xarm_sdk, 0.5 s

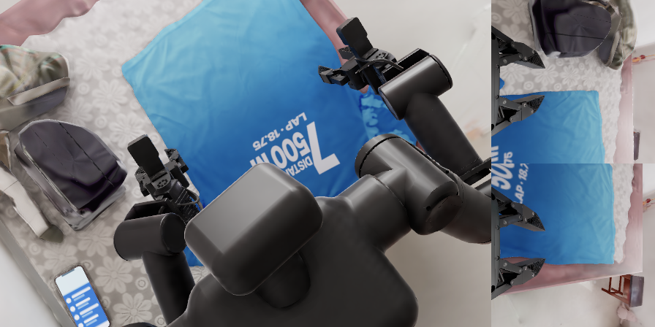R 311 -426 97, 53 4 -85, 5 -100 -2, 58. L 358 53 129, 53 -5 -85, -8 -100 1, 58. Camera 54 25 1505, 13 -10 -99, -60 -80 0
right.set_servo_cartesian([311.2, -426.0, 96.9, -178.8, -31.8, 2.5])
right.set_gripper_position(481)
left.set_servo_cartesian([357.8, 52.7, 129.3, 179.5, -32.2, -4.2])
left.set_gripper_position(477)

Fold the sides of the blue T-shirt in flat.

right.set_servo_cartesian([329.5, -453.4, 65.6, -179.5, -25.3, -1.0])
right.set_gripper_position(339)
left.set_servo_cartesian([382.0, 14.3, 80.2, 179.6, -25.6, -3.3])
left.set_gripper_position(340)
